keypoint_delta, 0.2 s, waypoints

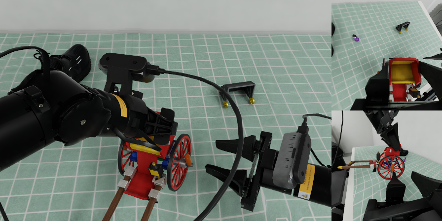R 96 419 234, -87 25 42, 43 -2 90, 47. L -25 376 278, 37 80 48, 91 -19 -37, 72. Camera 577, 0 77 63, 100 -1 0

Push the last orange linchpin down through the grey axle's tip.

R517495508502522523553511552 L513508510466515491546497473
